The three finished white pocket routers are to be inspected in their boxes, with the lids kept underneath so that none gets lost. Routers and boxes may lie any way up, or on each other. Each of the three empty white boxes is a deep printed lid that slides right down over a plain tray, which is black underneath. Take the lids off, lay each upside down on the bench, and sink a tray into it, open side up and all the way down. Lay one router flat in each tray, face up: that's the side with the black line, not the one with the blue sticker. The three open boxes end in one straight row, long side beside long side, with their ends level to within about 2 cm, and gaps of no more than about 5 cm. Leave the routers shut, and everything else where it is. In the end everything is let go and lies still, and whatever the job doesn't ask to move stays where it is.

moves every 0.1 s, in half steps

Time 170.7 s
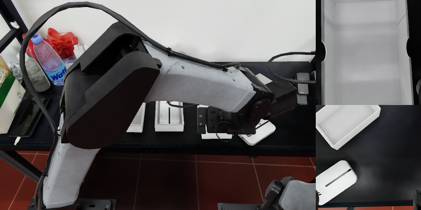C549 R588598332503589545600501491097 L538623331499587550600503497095

R483500547515548490500 L435416499502480499490
R496496545517552489500 L416442495501474502493
R505494544518554488500 L399466494499470506500
R512490533516544487500 L414484496497476507500
R510490534516544487500 L415482498499472506500
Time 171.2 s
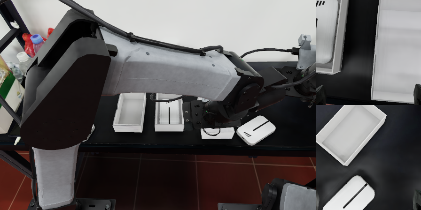C549 R579602339515587546596499471097 L525614330491587549599505510086

R509492537516546487500 L413476499501470502500
R498498542516546487500 L398472497503464501500
R506500532513540491500 L417470501503472498500
R510494534515542490500 L417472501504470500500
R508486538518544488500 L413476499503470501500
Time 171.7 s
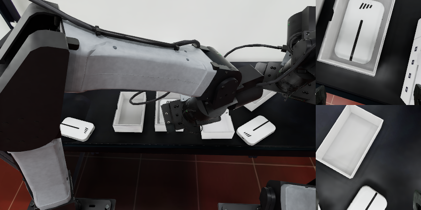C549 R575604345526586545589497454097 L512611329483586547596504527086

R497484547520546487500 L397480495501464502500
R503476541521538489500 L417480496501472502500
R508468542523542488500 L417478496503472501500
R506464546526544488500 L411480495504470502500
R495468551525546487500 L394482494502464503500
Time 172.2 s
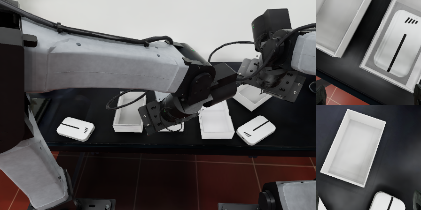C549 R570606350536583542580496440097 L499610329475586544590504543086

R502472539521538489500 L416482495502472503500
R504476536521540489500 L416482495502472503500
R504478536520542487500 L412486492502470503500
R495484541520542487500 L395486492500464504500
R502484529516534487500 L419486493500474504500
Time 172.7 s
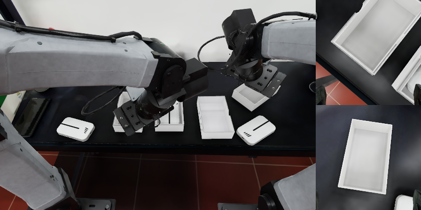C549 R565607358545580539568497427097 L484609330466585540580504560086

R513490525517532489500 L418486491500474504500
R519496526518528488500 L414490491500472504500
R516504532518526488500 L398490489502466506500
R519514526514518489500 L393488493502462506500
R526518519511512488500 L395488492500462507500
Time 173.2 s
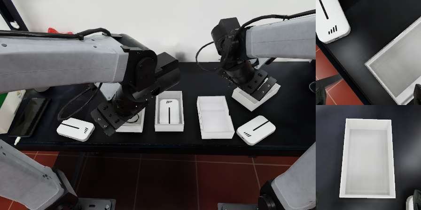C549 R565613361552578535558498418097 L467607331457584533564503577086

R531516511510510489500 L402490492500466507500
R531512504507508488500 L403494493500466507500
R528504503504506488500 L402496499502464506500
R522492505504506488500 L417496501503470505500
R519490504504504488500 L427504502500474504500
